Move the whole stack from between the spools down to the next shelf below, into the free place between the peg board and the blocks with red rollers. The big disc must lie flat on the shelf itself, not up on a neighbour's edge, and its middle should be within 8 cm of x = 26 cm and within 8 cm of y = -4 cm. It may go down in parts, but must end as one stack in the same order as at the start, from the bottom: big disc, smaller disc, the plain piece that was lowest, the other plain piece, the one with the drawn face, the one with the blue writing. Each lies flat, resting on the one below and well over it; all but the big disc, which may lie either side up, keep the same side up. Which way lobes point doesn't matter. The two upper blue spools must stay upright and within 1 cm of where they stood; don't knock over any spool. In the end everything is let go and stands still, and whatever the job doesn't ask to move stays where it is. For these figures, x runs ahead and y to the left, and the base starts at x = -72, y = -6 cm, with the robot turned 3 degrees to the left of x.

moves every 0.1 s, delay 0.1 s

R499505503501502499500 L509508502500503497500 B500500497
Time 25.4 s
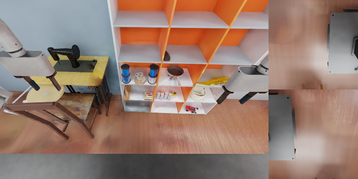C550 R608613325500600499600500501094e652574297 L397606339500600497600500499094e360571309 E500550

R497511507502503499500 L518518504499507495500
R496517510502504498495 L527528506500511493500e498511497
R495521512503506497495e503495497 L534534507500513491500e498515495
R495525513505506496493e505494496 L540539506501515489495
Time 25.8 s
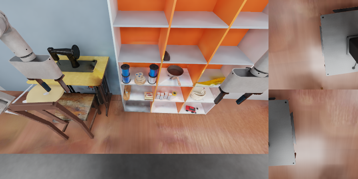C550 R607620329504600501600496494091e651575297 L407616342510599498598489483094e361577307 E500550

R496526515506506496494 L545542506502517487495
R496528515505506496493 L546543505503517487495
R495529515506506496494 L547544504504516487500
R495529515507505496492e496509500 L547543502506516486500
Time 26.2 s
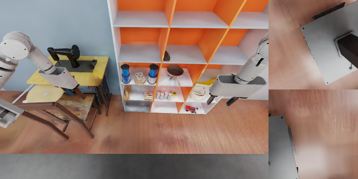C550 R606631335511599508598490483082e651577297 L426633346529596499586473457088e363590304 E500550

R495529515507505496494e496508500 L548543501508517486500
R494529515508504497492 L548542499509516487495
R493529515509503497493 L549541498510516486495
R492530515509502497491 L549541495513516486494
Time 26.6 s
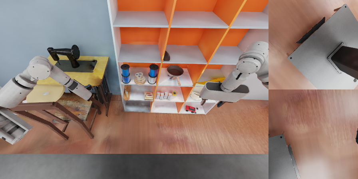C550 R605644341518597519596487475072e648583296 L447650347549587503565465432084e368606295 E500550

R491531515510501497493 L550541493515515486500
R488530514511500498490 L549540490518515486495
R485530513512499498491e493514497 L549538488520514486500
R481529512512497499489e493513497 L547535484522512488495
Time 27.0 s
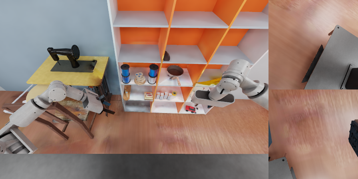C550 R601658347523591534595487471059e645591295 L468666345568572513539478411078e372621281 E500550

R478526511512495501492 L544531481523510489495
R474525507512495502489 L539527479525509491494
R469523504512493503491 L535522478526507492500
R464521500511491505489e494515493 L530517475527505494495
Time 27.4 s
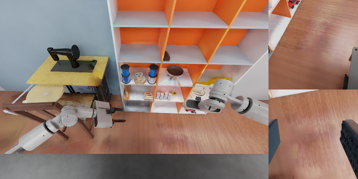C550 R591668351518584551597493477046e642598292 L484676338580554528525512404072e376633263 E500550

R461519497511491506492e494513494 L526513473528503496500
R457515493510489507489 L521508472528501499494
R452514488509488508491 L516505469528499500495
R450511482508487509489 L511500467528497502494
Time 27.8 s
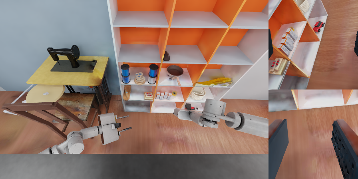C550 R573676348501576565600505492032e639605288 L492679328581535547524553419065e381638240 E500550

R447509477507486510492 L507495467528495503500
R446507472506486511490e495512491 L503491466527494506495
R445505467505486511492e495510492 L499488466525492508500
R447500464504485511490 L496484467523491509495
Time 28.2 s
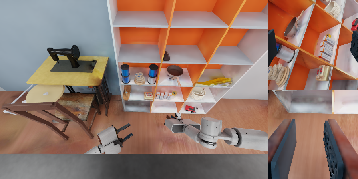C550 R551680337476568569597520514019e638611283 L493675315573518565523584451059e391637214 E500550

R449499459502485512492 L493483467521491509500
R453497457501486512493 L490481468520490510500
R454495454501486512500 L488480468518489511500
R461494457500488510500 L488480471514489510495
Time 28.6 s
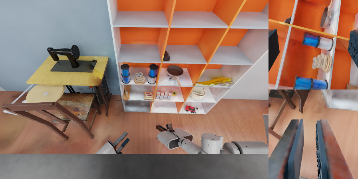C550 R531680319451561563587535534007e637615278 L487667302560506580512598484056e402629191 E500550

R466493458499489509500e496504497 L488481475512490510495
R474493467499491507493 L490486480509492508500
R480493474500493506493 L493488484507494506500
R488495486500496504500 L498494492503497503500
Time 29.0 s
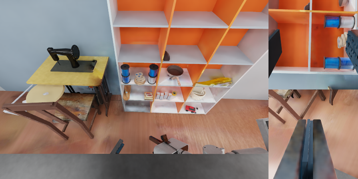C550 R520678305437556555578544545000e636617276 L482660294549499587500600501052e410620180 E500550

R495497496 L502499497
R497497499 L503500498
R497497499 L503500499
R498497499 L502500499
R498497499 L502500499
R498499499 L502500499
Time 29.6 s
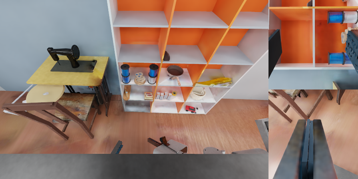C550 R519678303436555553577545545000e636617276 L482659293549499587500600501052e411618178 E500550

R499499500
hold
R500506500e499507500 L500507500e499507500
R499514499e499515500 L500514500e499514500
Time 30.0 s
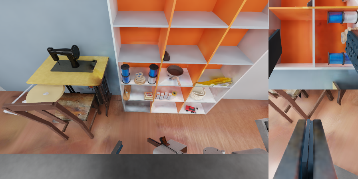C550 R519677303436555553576546546000e636618276 L482659293549499587499600501052e411619178 E500550

R500518500e499518500 L500518500e500518500
R500518500e499518500 L500518500e500518500
R500518500e499518500 L500518500e500518500
R500518500e499518500 L500518500e500518500
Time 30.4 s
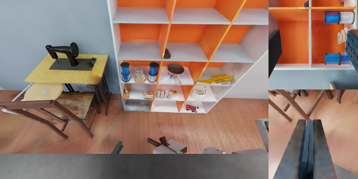C550 R519677303435555553576546546000e635617276 L482659293549499587499600501052e411618178 E500550

R500518500e499518500 L500518500e500517500
R500517500e499518500 L501517500e500517500
R500517500e499518500 L500517500e500517500
R500518500e499518500 L500518500e500517500
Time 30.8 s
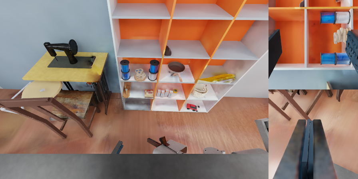C550 R519677303435555553576546546000e635617276 L482659293549500587499600501052e411618178 E500550

R500518501e499518500 L500518500e500518500
R500518501e500518500 L500517500e500518500
R500518500e499518500 L500518500e500518500
R500517500e499518500 L500518500e500518500
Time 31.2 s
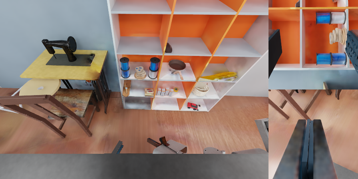C550 R519677303435555553576546546000e635617276 L482659293549500587499600501052e411618178 E500550

R500517500e500518500 L500518500e500517500
R500518500e499518500 L500518500e500517500
R500518500e499518500 L500518500e500517500
R501518500e500518500 L500518500e500517500
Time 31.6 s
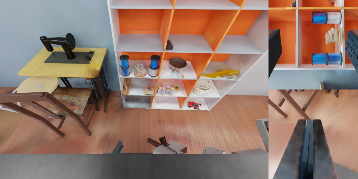C550 R519677302435555553576546545000e635617276 L482660293549500587499600501052e411618178 E500550

R500518500e500518500 L500517500e500517500
R500518501e499518500 L500517500e500517500
R500517500e499518500 L500518500e500518500
R500517500e499518500 L500518500e500518500
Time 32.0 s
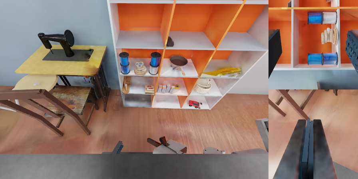C550 R519677303435555553576546546000e635617276 L482660293549500587499600501052e411618178 E500550

R500518500e499518500 L500518500e500518500
R500518500e499518500 L500518500e500518500
R500518500e499518500 L500518500e500517500
R500518501e499518500 L500517500e500517500
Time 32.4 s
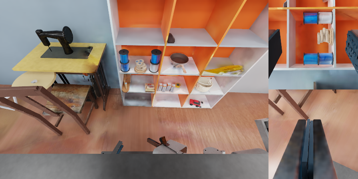C550 R519677303435555553576546546000e635617276 L482660293549500587499600501052e411618178 E500550

R500517500e499518500 L500517500e500517500
R500517500e499518500 L500518500e500518500
R500518500e499518500 L500518500e500518500
R500518500e499518500 L500518500e500518500
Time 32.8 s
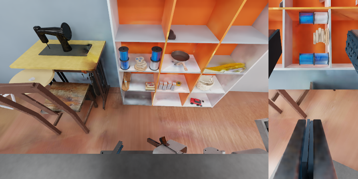C550 R519677303435555553576546546000e635617276 L482660293549500587499600501052e411618178 E500550

R500518500e499518500 L500518500e500518500
R500518501e500518500 L500517500e500517500
R500518500e500518500 L500517500e500517500
R500518500e500518500 L501518500e500518500
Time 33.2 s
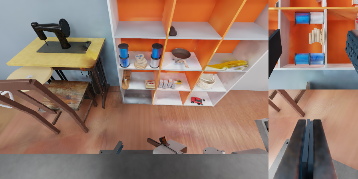C550 R519677303435555553576546546000e635617276 L482660293549500587499600501052e411618178 E500550

R500517500e500518500 L500518500e500518500
R500517500e500517500 L500518500e500517500
R501518500e499518500 L500518500e500517500
R500512500e499512501 L500512500e500512500
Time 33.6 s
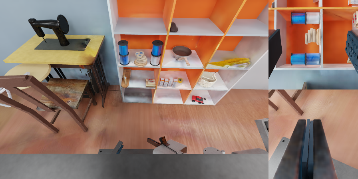C550 R519677303435555553576546546000e635616276 L482659293549500587499600501052e411617178 E500550

R500506501e499506500 L500506500e500506500
R500503501e500503500 L500503500e500503500
R500503500e499504501 L500503500e500503499
R500503500e500505501 L500502500e500504499
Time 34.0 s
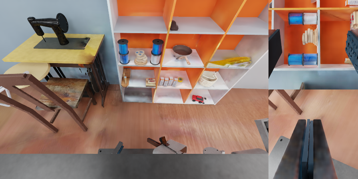C550 R519678303436555553576546546000e635618276 L482661292549500587499600500052e411619178 E500550

R500503500e500506501 L500503500e500504498
R500502500e500506502 L500503500e500505498
R500504500e500505500 L500504500e500504499
R500503500e500504500 L500503500e500503499
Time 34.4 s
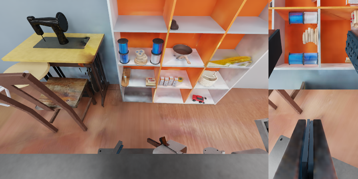C550 R519677303435555553576546545000e635617276 L482660293549500587499600501052e411619178 E500550

R500503500e499504501 L500503500e500504499
R500503500e500505501 L500503500e500504498
R500502500e500506501 L499502500e500504498
R500503500e500506502 L500502500e500505497
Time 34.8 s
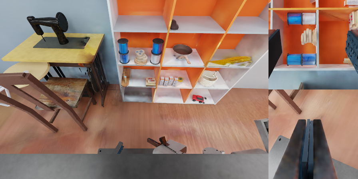C550 R519678302435555553576546545000e635617276 L482660293549500587499600501052e411618178 E500550

R500504500e499505501 L500504501e500505500
Re500503500 L500502500e500502500
Re500502500 Le500502499
Re500502501 Le500501499
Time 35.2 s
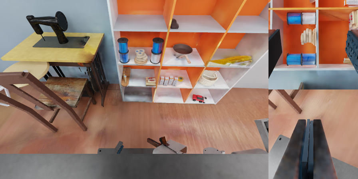C550 R519677303435555553576546545000e635617277 L482660293549500587499600500052e411618179 E500550

Re500502501 Le500502499
Re500502501 Le500502499
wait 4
B505499500
B510498500
B515497499
B518497499
B518496499
B518496499
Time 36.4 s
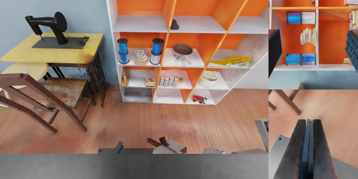C550 R519677303435555553576546545000e635617276 L482660293549500587499600500052e411618178 E500550

B518496500
B519497499
B519497499
B519497499
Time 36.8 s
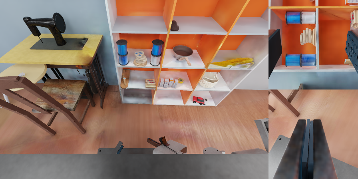C550 R519677303435555553576546545000e635617276 L482660293549500587499600500052e411618178 E500550

B519496499
B519496499
B519496499
B519496499
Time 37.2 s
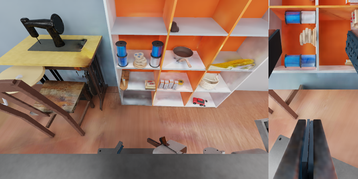C550 R519677303435555553576546545000e635617276 L482660293549500587499600500052e411618178 E500550

B518496500
B518496500
B518497499
B518497499
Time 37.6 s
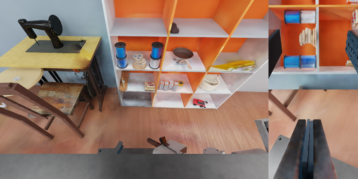C550 R519677303435555553576546545000e635617276 L482660293549500587499600500052e411618178 E500550

B519497499
B519496499
B519496499
B519496499
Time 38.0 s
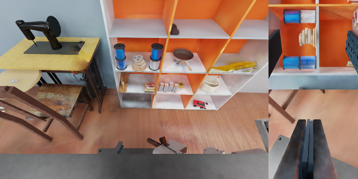C550 R519677303435555553576546545000e635617276 L482660293549500587499600500052e411618178 E500550

B519496499
B519496499
B518496499
B518496499
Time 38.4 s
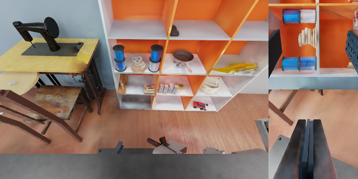C550 R519677303435555553576546545000e635617276 L482660293549500587499600500052e411618178 E500550

B518497499
B519497499
B519497500
B519496499
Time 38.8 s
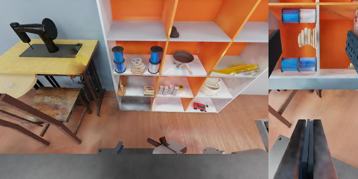C550 R519677303435555553576546545000e635617276 L482660293549500587499600500052e411618178 E500550

B519496499
B519496499
B519496499
B518496499
